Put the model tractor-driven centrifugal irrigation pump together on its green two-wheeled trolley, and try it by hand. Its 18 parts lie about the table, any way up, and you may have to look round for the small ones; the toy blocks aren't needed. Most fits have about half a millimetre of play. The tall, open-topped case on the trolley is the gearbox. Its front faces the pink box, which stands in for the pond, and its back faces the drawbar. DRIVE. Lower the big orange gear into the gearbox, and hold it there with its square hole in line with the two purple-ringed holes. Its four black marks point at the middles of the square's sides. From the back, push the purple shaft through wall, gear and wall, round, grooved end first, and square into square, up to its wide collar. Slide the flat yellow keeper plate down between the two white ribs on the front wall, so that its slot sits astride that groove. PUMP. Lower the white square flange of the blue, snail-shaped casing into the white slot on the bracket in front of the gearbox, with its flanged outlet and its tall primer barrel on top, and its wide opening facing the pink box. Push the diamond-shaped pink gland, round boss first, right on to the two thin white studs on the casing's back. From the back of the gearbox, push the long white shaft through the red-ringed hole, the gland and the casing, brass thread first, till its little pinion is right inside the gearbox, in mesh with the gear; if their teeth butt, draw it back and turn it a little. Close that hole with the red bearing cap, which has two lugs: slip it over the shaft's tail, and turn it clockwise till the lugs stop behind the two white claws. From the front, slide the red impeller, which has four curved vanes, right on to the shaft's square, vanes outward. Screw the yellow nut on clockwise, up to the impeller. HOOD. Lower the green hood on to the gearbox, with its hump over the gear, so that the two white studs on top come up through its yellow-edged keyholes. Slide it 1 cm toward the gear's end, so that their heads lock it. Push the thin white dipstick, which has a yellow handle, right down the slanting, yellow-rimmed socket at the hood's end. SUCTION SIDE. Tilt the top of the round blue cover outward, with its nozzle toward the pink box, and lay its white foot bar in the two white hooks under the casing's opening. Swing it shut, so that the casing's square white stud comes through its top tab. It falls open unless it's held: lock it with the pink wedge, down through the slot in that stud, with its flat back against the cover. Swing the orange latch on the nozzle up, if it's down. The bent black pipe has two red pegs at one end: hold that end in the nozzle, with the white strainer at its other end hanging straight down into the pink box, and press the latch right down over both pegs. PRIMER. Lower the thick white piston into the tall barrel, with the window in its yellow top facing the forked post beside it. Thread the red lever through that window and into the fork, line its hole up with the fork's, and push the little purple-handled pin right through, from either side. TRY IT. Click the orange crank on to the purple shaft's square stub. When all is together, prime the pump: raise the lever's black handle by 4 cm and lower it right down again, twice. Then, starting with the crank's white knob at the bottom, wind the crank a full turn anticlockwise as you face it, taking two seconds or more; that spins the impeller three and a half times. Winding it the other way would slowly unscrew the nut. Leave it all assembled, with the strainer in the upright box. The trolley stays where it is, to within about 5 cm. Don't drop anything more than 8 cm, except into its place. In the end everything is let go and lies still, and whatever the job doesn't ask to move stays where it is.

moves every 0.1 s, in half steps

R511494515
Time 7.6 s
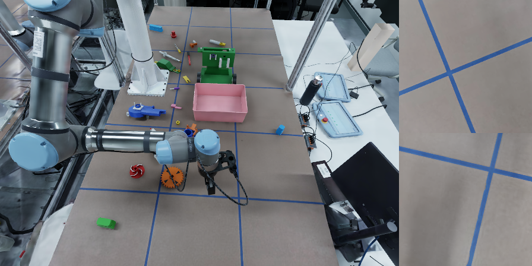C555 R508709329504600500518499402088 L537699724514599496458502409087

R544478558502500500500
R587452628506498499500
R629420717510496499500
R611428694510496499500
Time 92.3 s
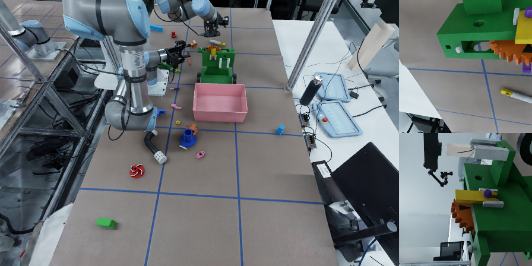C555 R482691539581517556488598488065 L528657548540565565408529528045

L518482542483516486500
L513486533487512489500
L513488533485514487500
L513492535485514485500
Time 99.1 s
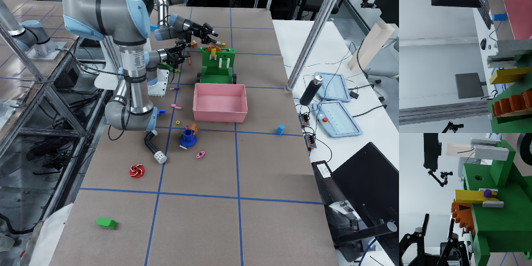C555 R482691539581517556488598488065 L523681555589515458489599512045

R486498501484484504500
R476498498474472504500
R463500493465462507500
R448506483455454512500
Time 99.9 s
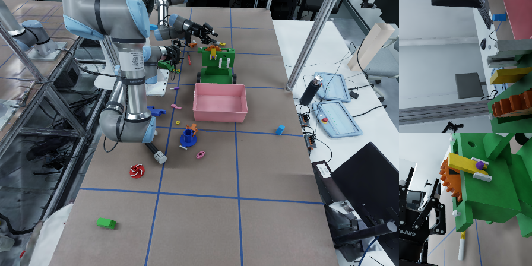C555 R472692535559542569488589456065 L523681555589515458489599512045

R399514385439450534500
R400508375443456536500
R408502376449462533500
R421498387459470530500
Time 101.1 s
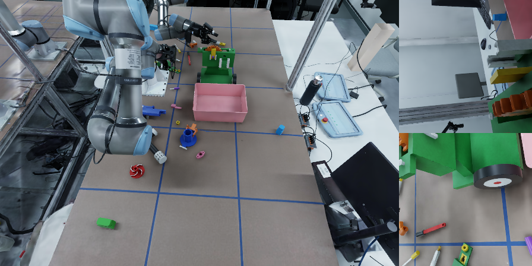C555 R452694511524577559489562423065 L523681555589515458489599512045

hold
R498506498498500500500
R491524493490494503500
R480552480478488506500
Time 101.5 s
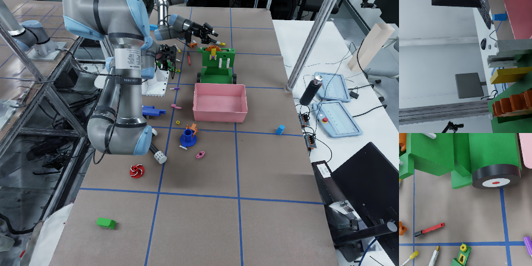C555 R452695510524578558489561422065 L523681555589515458489599512045

R468586463465480513500
R456618440452472521500
R444640415441466530500
R433650388431464539500
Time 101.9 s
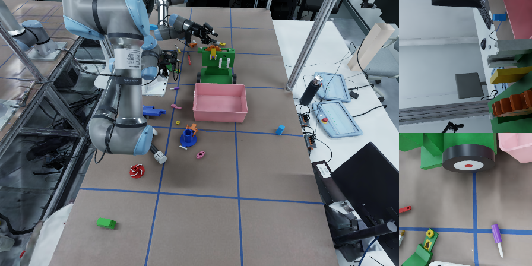C555 R447707504512589544494545411065 L523681555589515458489599512045

R422648363424464549500
R417634343421468560500
R409610330420476570500
R407580328423486578500
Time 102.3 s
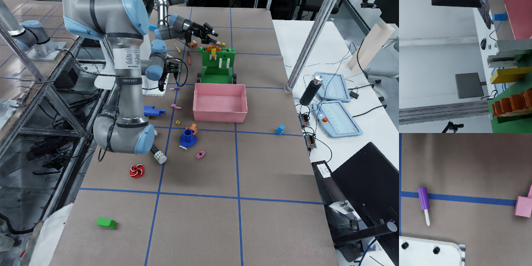C555 R437724486486598513501513401065 L523681555589515458489599512045

R406546338430496583500
R408514356436506585500
R414486384446516584500
R425466413453524577500
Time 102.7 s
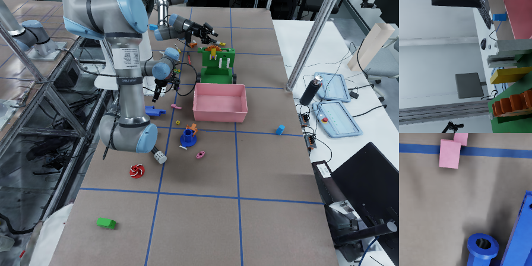C555 R426728467453587487501485401065 L523681555589515458489599512045

R438454440461530570500
R452452464470530559500
R466456481476528546500
R477466494483522534500
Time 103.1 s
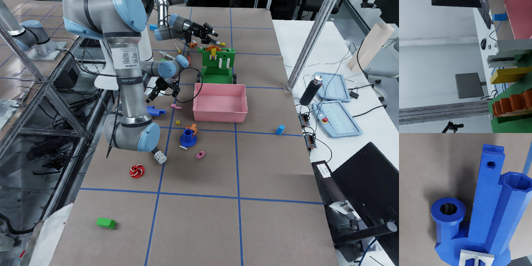C555 R420723461430569482495470405065 L523681555589515458489599512045

R488478499490516521500
R494488503495510513500
R496494502499504506500
hold
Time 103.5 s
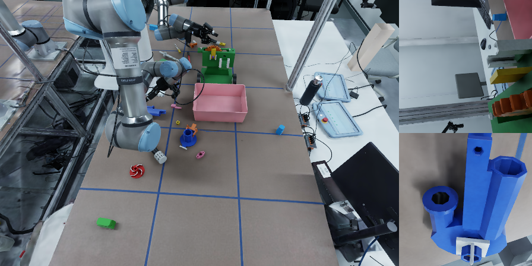C555 R418720461425564484492467406065 L523681555589515458489599512045

hold
hold
hold
hold
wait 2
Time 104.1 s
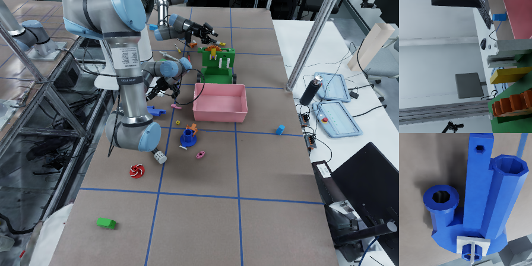C555 R418720461424563484492467406065 L523681555589515458489599512045

R510508495497500494511
R517516488495498486511
R525524484494498482511
R530528479492496479511
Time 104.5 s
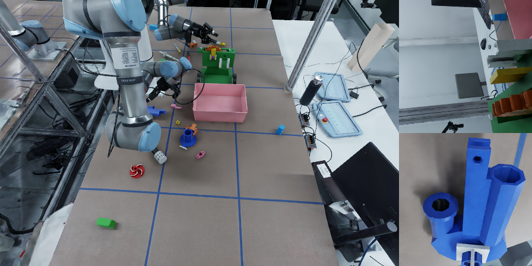C555 R420722460427566483491466406074 L523681555589515458489599512045

R526524481494496480500
R526526481494496480500
R524526480494496482500
R526530479494496482500
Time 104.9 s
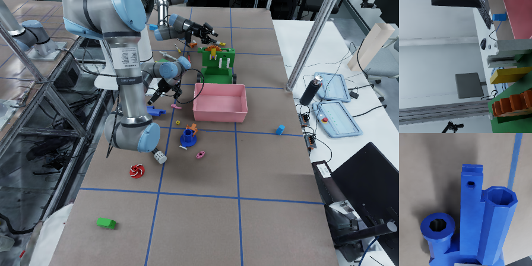C555 R424725458433572480490464407076 L523681555589515458489599512045

R526532477494496482500
R528534477494496480500
R526534475494496482500
R518536476494498482500
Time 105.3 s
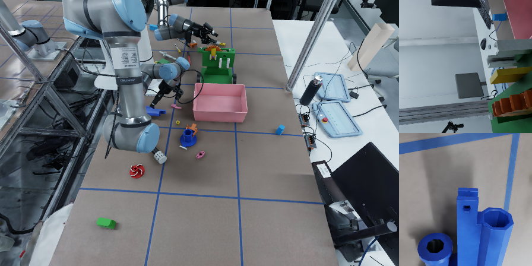C555 R427729455439576477489463408076 L523681555589515458489599512045

R510536479495498486500
R502536480495498488500
R498534482497498490500
R496532484497498490500
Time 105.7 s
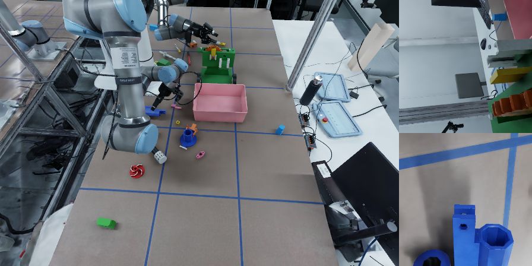C555 R428733453444579475488462408076 L523681555589515458489599512045

R494528484497498492500
R495526486497500492500
R495524486497500494500
R495518490
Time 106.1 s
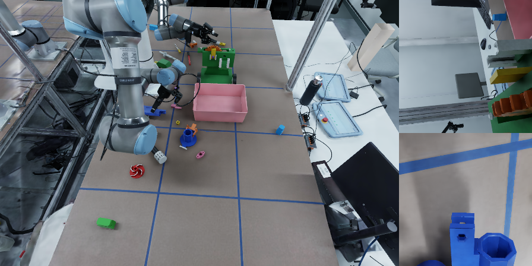C555 R427737452447580474487462408076 L523681555589515458489599512045

R493516491
R493514493
R491514493
R491514493
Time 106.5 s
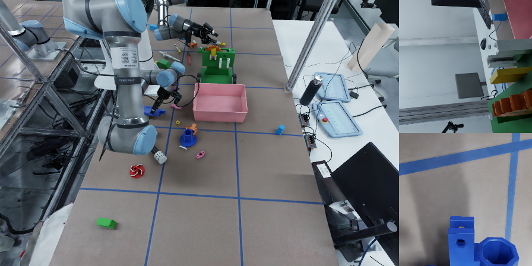C555 R427738451447581474487462409076 L523681555589515458489599512045

R491512493
R491512493
R493510495
R493508495
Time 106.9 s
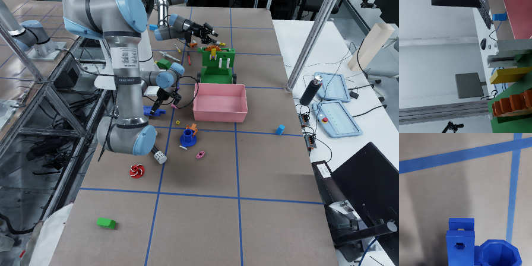C555 R426740451447581474487462409076 L523681555589515458489599512045

R493508495
R493508495
R493508495
R493506495
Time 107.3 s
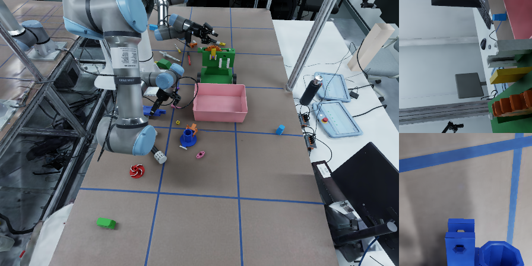C555 R425741450447581474487462409076 L523681555589515458489599512045

R493506495
R494506497
R494508497
R496508496
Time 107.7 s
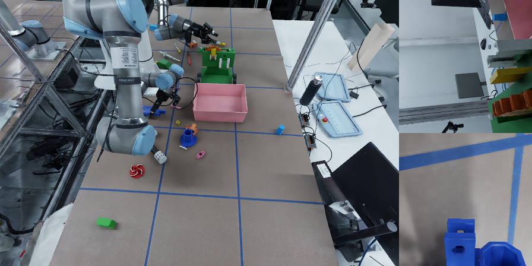C555 R425741450447581474487462409076 L523681555589515458489599512045

R495508494
R495508494
R495506494
R496504496
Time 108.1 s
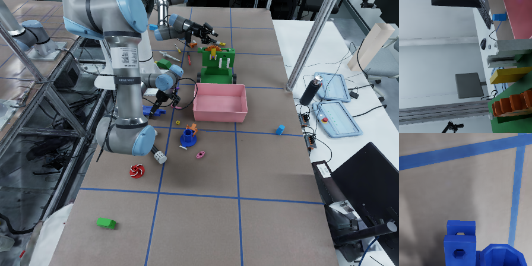C555 R424742450447581474487462409076 L523681555589515458489599512045

R498502496
hold
hold
hold
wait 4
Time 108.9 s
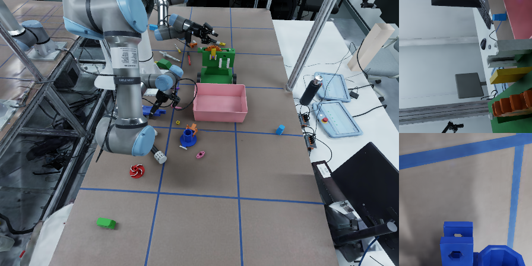C555 R424742449447581474487461409076 L523681555589515458489599512045

R500498502500500500460
R500498502500500500460
R500500502500500500460
R500500502
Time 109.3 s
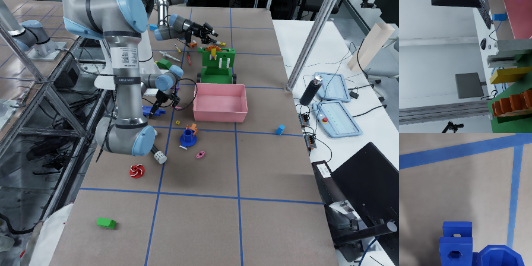C555 R424742449447581473487461409062 L523681555589515458489599512045

R500500502500500500460
R500500502500500500460
R500488502500500500460
R500476500500500500460
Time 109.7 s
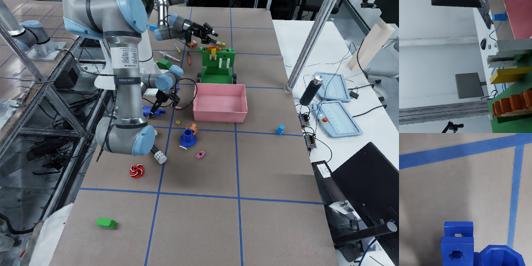C555 R424742450447581473487461409057 L523681555589515458489599512045

R500464500
R500456500
R500452500
R502450498
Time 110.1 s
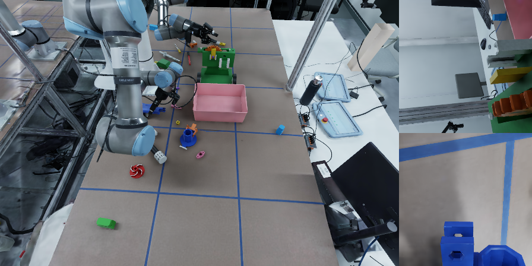C555 R424737450447581473487461409057 L523681555589515458489599512045

R502450498
R502450496
R502450496
R502450498
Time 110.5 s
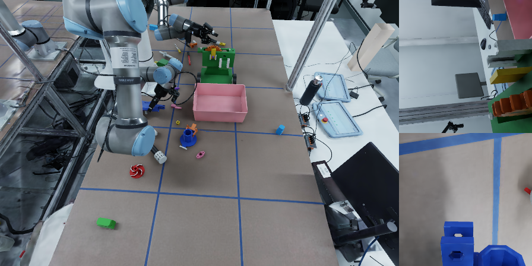C555 R424732450447581473487461409057 L523681555589515458489599512045

R502462498
R502472498
R502484500
R502490500
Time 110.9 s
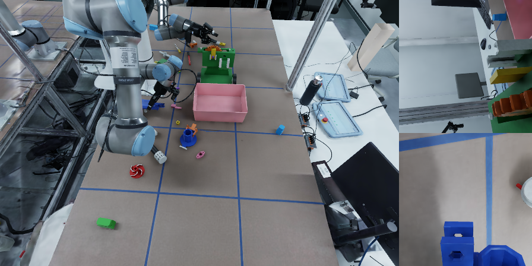C555 R424728450447581473487461409057 L523681555589515458489599512045

R502494500
hold
hold
hold
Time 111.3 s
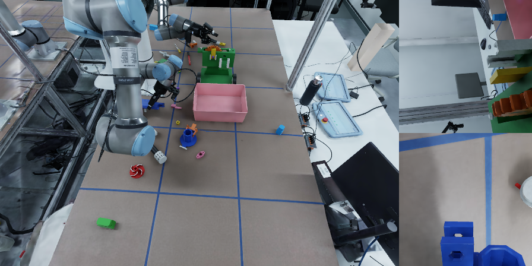C555 R424727450447581473487461409057 L523681555589515458489599512045

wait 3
R504502502498500498490
R521504510491506493490
R546504522482512484490
R578502537471522475490
R611492552461530466490
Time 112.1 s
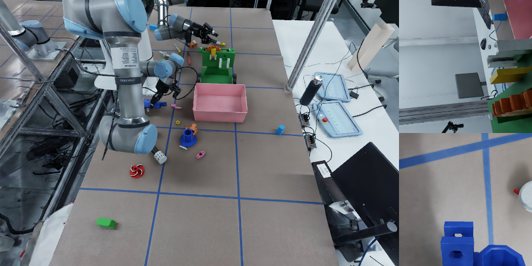C555 R429727452451582471480457412057 L523681555589515458489599512045

R641474565449538455490
R666450574441544447490
R682418579436550440490
R695382582431554432490
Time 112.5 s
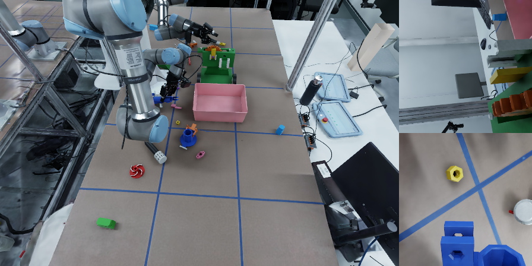C555 R448723460461583459456445429057 L523681555589515458489599512045

R697344580431554428490
R650366560446542443490
R644338552448540443490
R637314547448540441490
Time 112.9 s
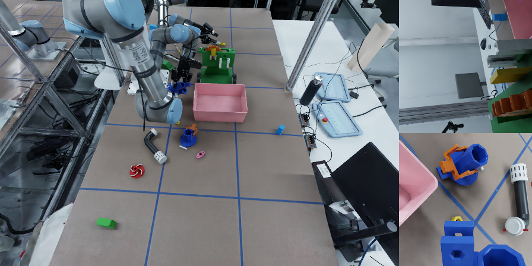C555 R466708468472580447432445452057 L523681555589515458489599512045

R635282543446542437490
R604320532459532450490
R593308527459530450490
R580306520463528453490
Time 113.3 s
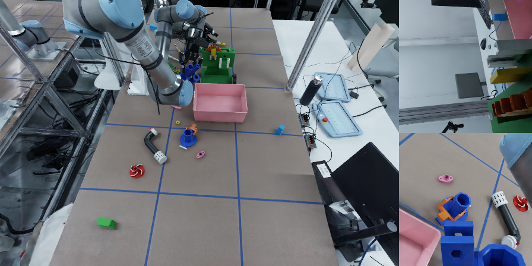C555 R482683473482573434413457477057 L523681555589515458489599512045

R572304517464526455490
R559318512468522459490
R543356508475516468490
R527402505484510479490
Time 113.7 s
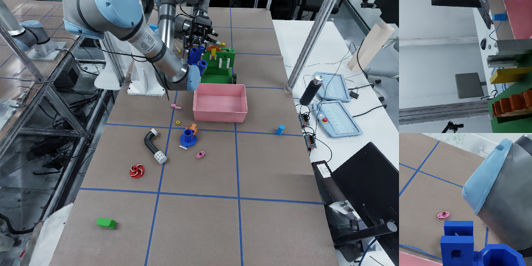C555 R489662475487566426405470490057 L523681555589515458489599512045

R516442502491506487490
R508470501495504494490
R506484501
R504492502
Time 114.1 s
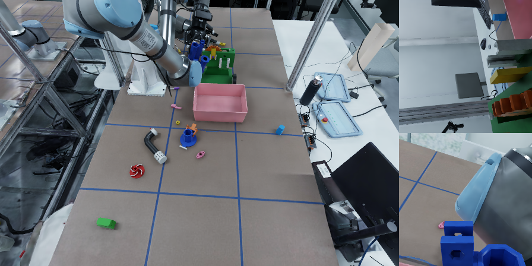C555 R491657475488564424404473493057 L523681555589515458489599512045

R502496502
hold
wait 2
R505500506
R518504518498500496490
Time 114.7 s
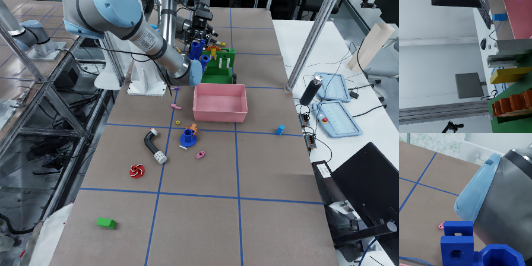C555 R491656475487564424404473494057 L523681555589515458489599512045

R536506541495502492490
R561510566493504489490
R583514590489506485490
R603518609486508483490
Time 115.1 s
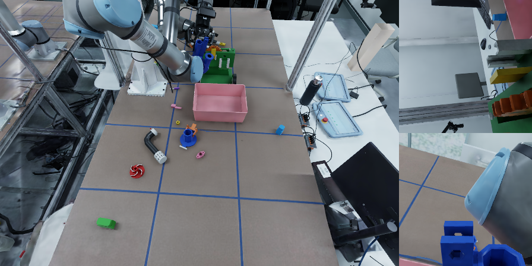C555 R497657482489562422403477496057 L523681555589515458489599512045

R616520619486508479490
R626522622484508477490
R630524618484508477490
R627524610484508477490
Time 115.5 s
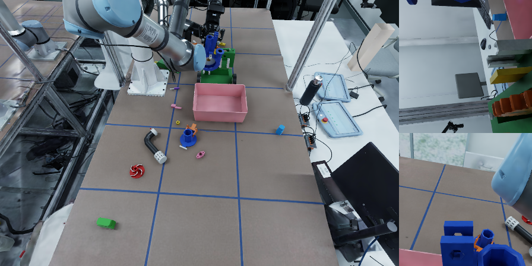C555 R512660497491558419401486501057 L523681555589515458489599512045

R622522599484508477490
R611520584484508479490
R595516569486506481490
R577514553488506483490
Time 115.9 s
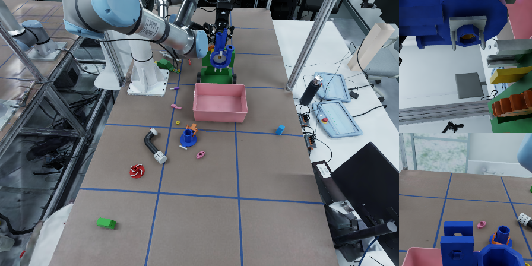C555 R526662508493553415400495505057 L523681555589515458489599512045

R558510537493504487490
R536506523495502492490
R521504512
R511502505
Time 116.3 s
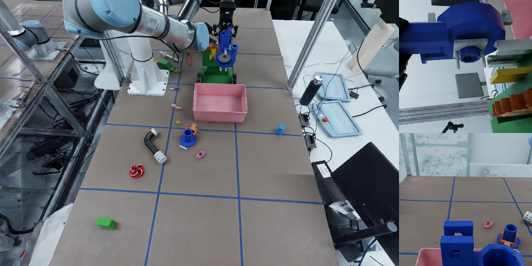C555 R531663511494551414400499506057 L523681555589515458489599512045

R506500503
hold
hold
hold
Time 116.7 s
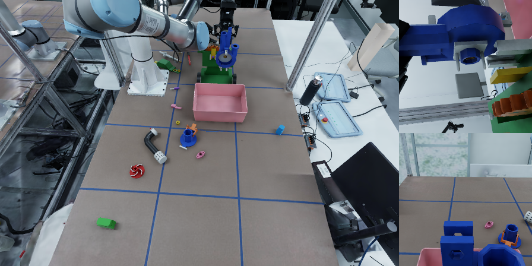C555 R531663511494551414400499506057 L523681555589515458489599512045

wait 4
R500498498500498498490
R500502504
R499506508
R499512512
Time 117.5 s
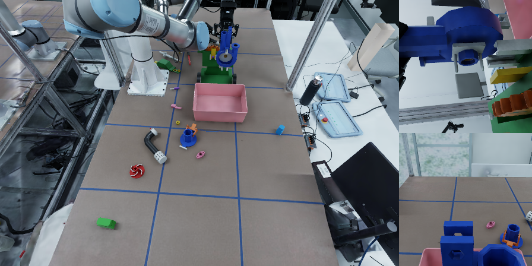C555 R532663512495551414400500505057 L523681555589515458489599512045

R498516516
R498514518
R497514514
R497516510
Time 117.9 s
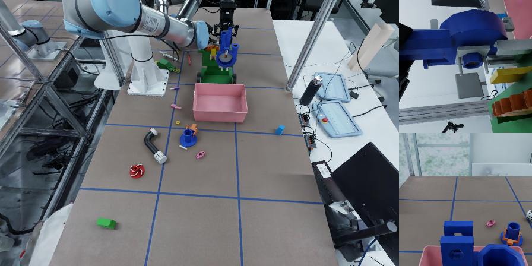C555 R532664513496551414400500505057 L523681555589515458489599512045

R497516508
R497516506
R496516504
R496514504
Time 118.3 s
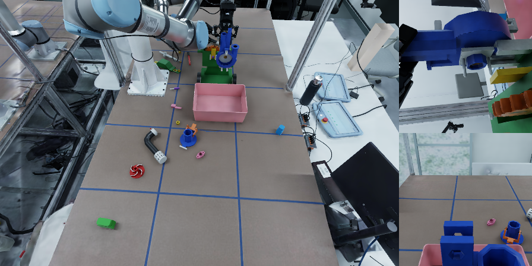C555 R532665514496551414400500505057 L523681555589515458489599512045

R496514502
R498514502
R498516500
R498516500
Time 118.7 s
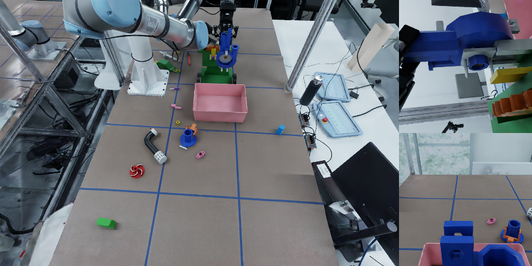C555 R532666514496551414400500505057 L523681555589515458489599512045

R496514500
R496516500
R496516500
R496516500
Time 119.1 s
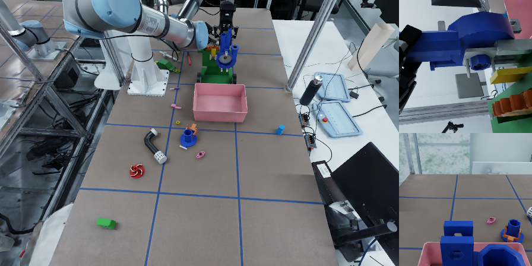C555 R532667514496551414400500505057 L523681555589515458489599512045

R498516500
R498518498
R498518498
R498518498
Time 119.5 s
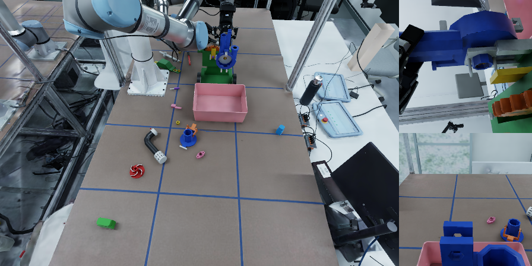C555 R532668514496551414400500505057 L523681555589515458489599512045

R498516498
R498512498
R498510498
R498506500
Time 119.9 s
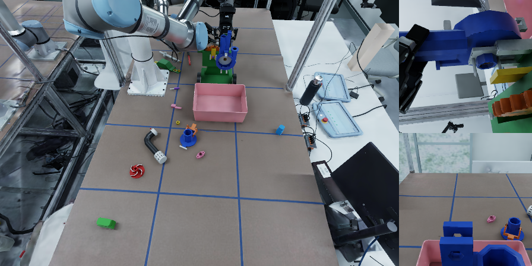C555 R532669514496551414400500505057 L523681555589515458489599512045

hold
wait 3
R500504500
R500510500
R500514500
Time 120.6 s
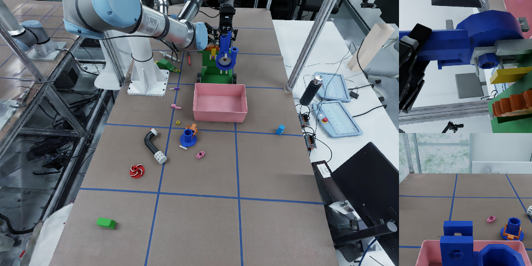C555 R532670514496551414400500505057 L523681555589515458489599512045

R500518500
R500520500
R500520500
R500520500
